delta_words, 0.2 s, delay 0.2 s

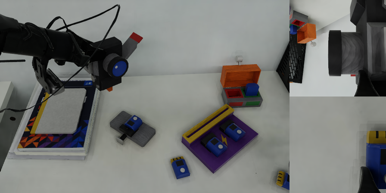R 327 552 225, -22 96 15, 48 -3 88, 33. L -130 344 461, 65 57 51, -64 6 76, 38. Camera 581, -3 74 67, 100 4 0

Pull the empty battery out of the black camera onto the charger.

R left 4 down 15 near 8 tipnear 1 tipleft 1 close 12 L right 0 close 16
